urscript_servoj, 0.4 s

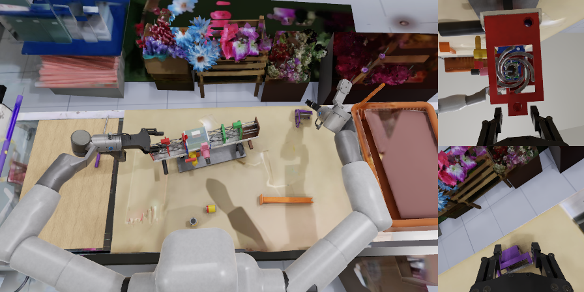R joints 87 55 -95 -57 134 32 -28, 669 -449 79, 68 -2 -74, -40 -85 -35, 43. L joints -113 64 124 -85 97 0 57, 479 153 194, 20 -90 -38, 98 22 0, 43. Camera 41 -40 1125, 40 -1 -92, -3 -100 -1
servoj([1.5213, 0.9554, -1.6545, -1.0003, 2.3459, 0.5648, -0.4897]) # right
rq_move(103) # right
servoj([-1.9746, 1.1091, 2.1690, -1.4887, 1.6987, 0.0059, 0.9946]) # left
rq_move(105) # left

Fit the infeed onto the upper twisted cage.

servoj([1.5155, 0.6779, -1.6291, -0.7461, 2.4262, 0.4177, -0.8938]) # right
rq_move(101) # right
